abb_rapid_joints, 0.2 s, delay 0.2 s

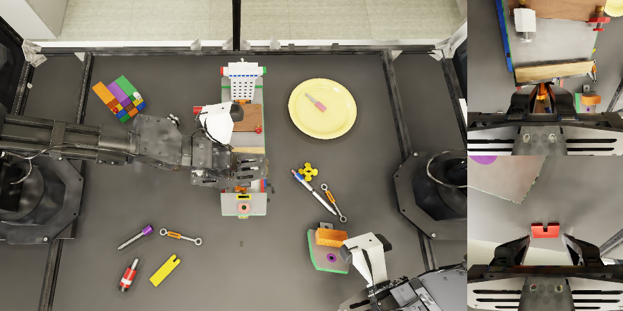R joints 41 7 41 24 40 97, -243 -263 27, -25 -9 -97, 27 -96 2, 61. L joints 1 17 12 3 42 -91, 23 -8 83, 5 -33 -94, 1 -94 33, 13. Camera -119 9 684, 32 0 -95, -1 -100 -1
T_ROB_R: MoveAbsJ [40.9,7.2,41.3,23.7,40.1,96.9], vmax, fine, tool0;
T_ROB_R: g_MoveTo 61.3;
T_ROB_L: MoveAbsJ [1.3,17.5,11.7,3.5,42.2,-91.1], vmax, fine, tool0;
T_ROB_L: g_MoveTo 12.8;

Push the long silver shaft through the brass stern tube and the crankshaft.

T_ROB_R: MoveAbsJ [35.1,-3.6,37.8,14.1,54.3,106.8], vmax, fine, tool0;
T_ROB_R: g_MoveTo 46.0;
T_ROB_L: g_MoveTo 0.0;
